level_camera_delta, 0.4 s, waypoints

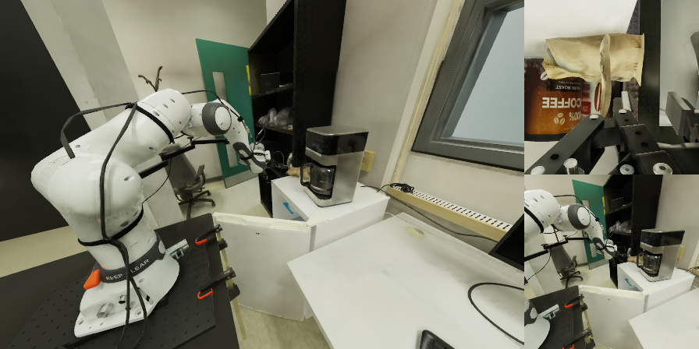R 130 399 979, 85 39 36, -40 3 92, 35. Camera 642, -3 42 91, 100 7 0

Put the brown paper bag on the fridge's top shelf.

R557538525502497503501
